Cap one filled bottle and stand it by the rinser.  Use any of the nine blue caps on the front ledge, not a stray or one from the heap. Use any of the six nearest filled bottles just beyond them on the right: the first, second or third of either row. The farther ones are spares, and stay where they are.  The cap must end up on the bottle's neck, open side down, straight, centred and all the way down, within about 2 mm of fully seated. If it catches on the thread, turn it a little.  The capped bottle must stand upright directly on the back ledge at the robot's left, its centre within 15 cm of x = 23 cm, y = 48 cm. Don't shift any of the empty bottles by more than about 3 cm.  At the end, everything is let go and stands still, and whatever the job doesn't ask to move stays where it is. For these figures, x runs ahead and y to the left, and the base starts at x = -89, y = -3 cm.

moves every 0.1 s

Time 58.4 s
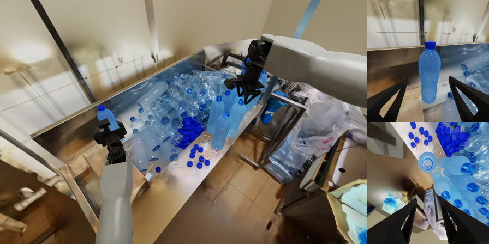C548 R566609384501600500479500598051e631555298 L404640378449508586586500551089e456654227 E500549

R500498500 L504497492e495499491
R500498500 L504497493e493499491
R500498500 L506498494
R500498500 L502496493
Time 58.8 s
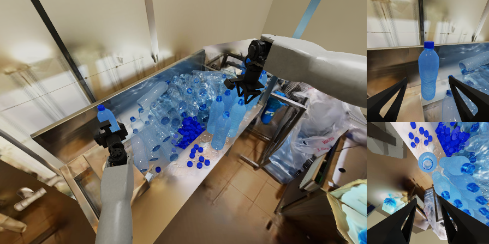C548 R566609384501600500479500598051e631555298 L406640376449508586586499551089e455654225 E500549

R500498500 L502497495
R500498500 L501498497
R500498500
R500498500
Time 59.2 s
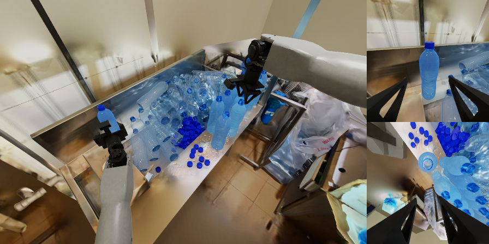C548 R566609384501600500479500598051e631555298 L406639375449508586586500551089e455654224 E500549

R500498500
R500498500
R500498500
R500497500
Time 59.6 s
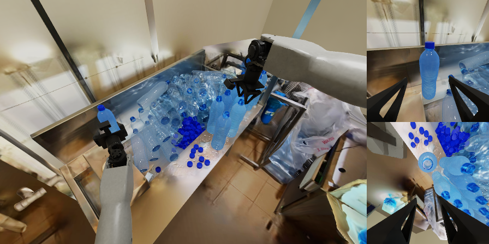C548 R566609384501600500479500598051e631555298 L406639375449508585586500551089e455654223 E500549

R500498500
R500498500
hold
R500498500
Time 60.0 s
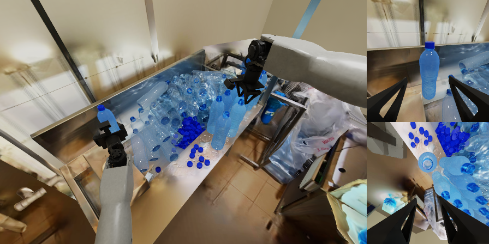C548 R566609384501600500479500598051e631555298 L406639375449508585586500552089e455654223 E500549

R500498500
R500498500
R500498500
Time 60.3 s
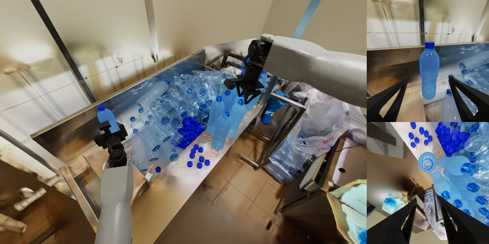C548 R566609384501600500479500598051e631555298 L406639375449508585586500552089e455654223 E500549

R500498500
R500498500
R500498500
R500498500
R500498500
R500498500 L500498500
R500498500
R500498500
R500498500 L500498500
done
